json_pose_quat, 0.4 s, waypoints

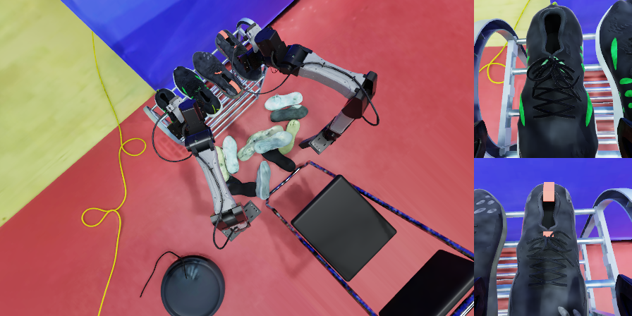R 504 -216 654, 76 -3 -64, -3 -100 0, 98. L 493 158 653, 70 6 -71, 0 -100 -9, 98. Camera 193 150 1432, 4 -4 -100, -70 -72 0
{"right": {"position": [0.504, -0.216, 0.654], "rotation": [0.008, 0.907, -0.013, 0.422], "gripper": 0.098}, "left": {"position": [0.493, 0.158, 0.653], "rotation": [0.039, -0.924, 0.019, -0.380], "gripper": 0.098}}

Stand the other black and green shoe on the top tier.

{"left": {"position": [0.495, 0.157, 0.653], "rotation": [0.038, -0.924, 0.021, -0.379]}}
